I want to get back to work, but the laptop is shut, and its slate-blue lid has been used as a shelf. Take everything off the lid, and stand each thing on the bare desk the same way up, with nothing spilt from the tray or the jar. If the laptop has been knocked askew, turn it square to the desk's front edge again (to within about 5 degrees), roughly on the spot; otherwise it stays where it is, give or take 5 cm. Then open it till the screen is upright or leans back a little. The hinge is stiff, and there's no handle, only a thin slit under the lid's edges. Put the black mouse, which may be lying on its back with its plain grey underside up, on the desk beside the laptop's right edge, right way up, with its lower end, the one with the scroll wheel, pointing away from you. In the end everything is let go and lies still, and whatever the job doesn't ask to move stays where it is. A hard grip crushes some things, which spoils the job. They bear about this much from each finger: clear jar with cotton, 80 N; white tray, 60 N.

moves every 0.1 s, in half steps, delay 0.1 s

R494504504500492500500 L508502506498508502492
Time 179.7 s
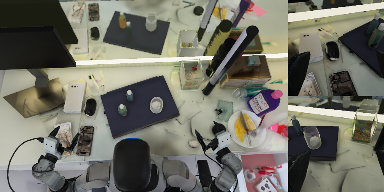C569 R560707299461525589592506539083e561720228 L418709294532526591594498467082e420729235

R488508509500484498500 L515506511494516504492
R475518517500464494500 L535512524488536511495
R463526526500448492500 L550518534483552515500
R450542536500436490500 L568526545481564517500e463448522
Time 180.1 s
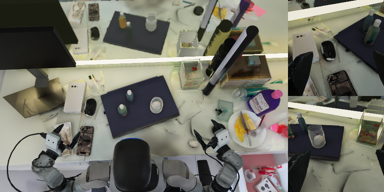C569 R557709301450525583586505550083e562720230 L422710297543531585589500455075e418726236

R440552543498432490500 L579532552479570517500e462440536
R426564553498456494500 L599538557491558512500
R419572562498482496500 L607542561500542510500
R411576564 L615554557506520504500
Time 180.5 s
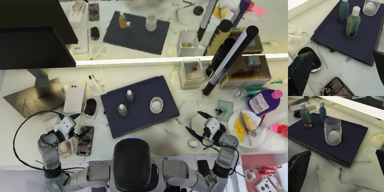C569 R547718310428528564567503574083e566721240 L436716307565544561568502426075e412719243

R405574566 L617562555504510504500
R415564558500486496500 L604564543494506500500
R424556550500476494500e495516560 L590562534484506501500
R448540534500478494500 L561548521484504501500
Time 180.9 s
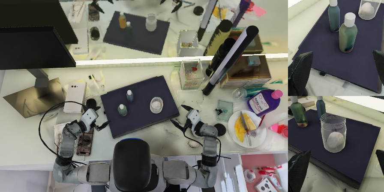C569 R532730321426529561564503577083e563728248 L455726317569544557562504422075e414724253

R465530522500482496500 L543536512486504501500
R480512511502490498500 L520516507494502500500
R488500507504494500500 L508502506
R492492500 L502494504
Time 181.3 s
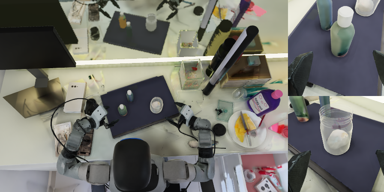C569 R527736325422531554558503582083e562729254 L462732319570549552561497420075e416726259

R494488502 L500490504
R494488502 L500490504
R494488502 L500488504
R496490500 L500490504
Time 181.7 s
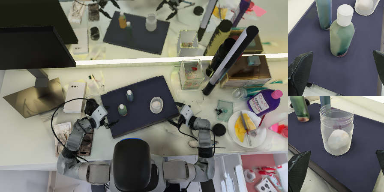C569 R526736325421531554557503582083e562729254 L462733319570550551560497420075e416726260

R496492500 L500490502
R498494500 L500494502
R500496500 L500496502
hold
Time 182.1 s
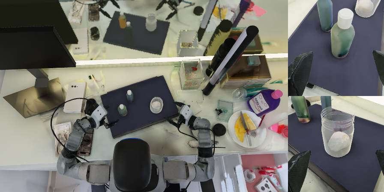C569 R526735325421530553556501583083e562729254 L462731320570549552561498420075e416726260

hold
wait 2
R488502505 L508504504
R478504511 L516508507
R457512520 L531520515
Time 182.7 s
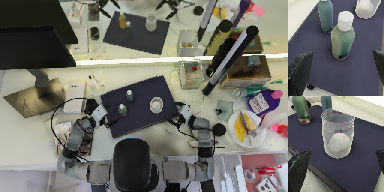C569 R525734326421529553556501583083e562730255 L463731320570548553561499420075e416726261

R443520527 L541532520
R437524531 L545538526
R441528533 L543542526494498504500
R453526526 L533536520496498504500
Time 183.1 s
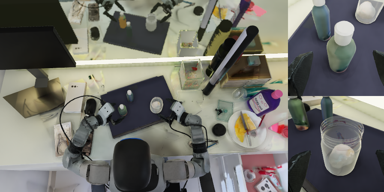C569 R516736330420528553556501583083e559732260 L470734325571547553560499420075e420729266

R465526522496500496500 L525530515
R480518511 L510518508
R492512506 L506506504
R498508502498502498460 L502502500500502502460
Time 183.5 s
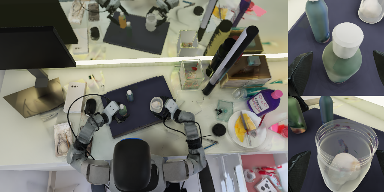C569 R510739334420529553556501583083e556734264 L474739327570549553561498421075e423731269

R498506502498502498460 L502500500500502502460
R498504500498500498460 L502500500500502500460
R498504500500500498460 L502502500500500500460
R498504500500498498460 L502502500500500500462
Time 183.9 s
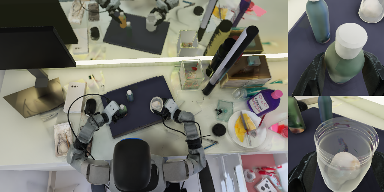C569 R510739334421530553556502583062e556734264 L474739327569549553561499421039e423731269

R498504500500500498460 L502502500500500500462
L502502498500502500462
hold
hold
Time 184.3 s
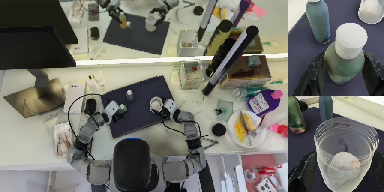C569 R510739334421530553556501583062e556734264 L474739328570549553561499421039e423731269

hold
hold
R500492500 L498492498
R502482500 L498482498
R497460480498490500490 L501460484498512500490
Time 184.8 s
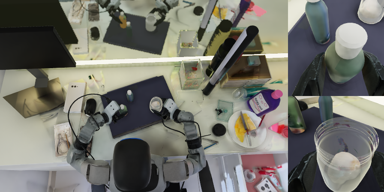C569 R510739334421531553556501583062e556733264 L474739327570549552561499421039e422731269

R492440464500482502490 L505440470502524500490
R477434429504468504490 L513440435502544500490
R467442401506460504490 L520452407502556498490
R462460380506458504490 L529464387502560496490
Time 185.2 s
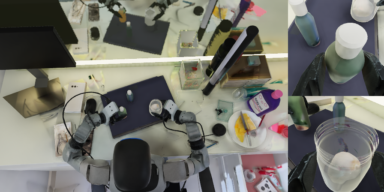C569 R508732326416533543547503588062e559731264 L475731320577551539546498411039e419726270

R458470376506462504490 L532474378504558494490
R456486374504460504490 L532490378504560496490
R458498376506458502490 L531504382506564496490
R465518401506462502490 L524522411506554498490
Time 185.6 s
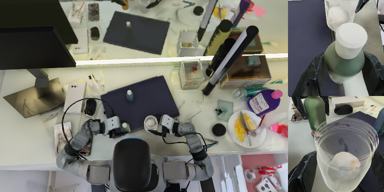C569 R501730304408532523526504597062e561730254 L480729299587549509512497401039e416724264

R473534425506466502490 L517540435504544498490
R484540459506478504490 L508546466504526500490
R491542478504488504490 L505544486502514498490
R496540492502494502490 L502540498e499504482
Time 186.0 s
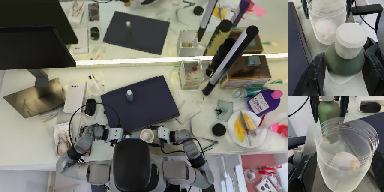C569 R497736292405531509510502600062e561731247 L483736288587549489489498401039e416725259

R498538496e496502490 L502538500e499502484
R498532496 L500532500
R498528494 L502526500
R498514496 L502516500
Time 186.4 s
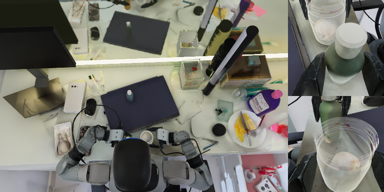C569 R497743292405532507508502600062e559732245 L483742288586549488487498401039e416726256

R498504496 L504506500
hold
L502498500
L502498500
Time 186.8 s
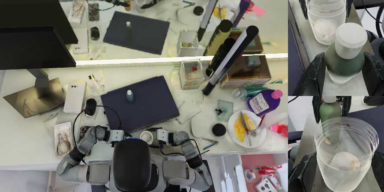C569 R496744292405531507508501600062e559732245 L483744288586549488487498401039e416727256

hold
hold
hold
hold
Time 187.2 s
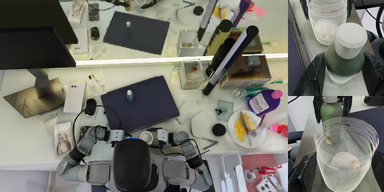C569 R496744291405530507507501600062e559732245 L483744288587549488487498401039e416727256

hold
R500502500500500500521 L502498498500500500527
R500502500500500500521 L500498498500500500527
R500500500500500500518 L500500498500500500523
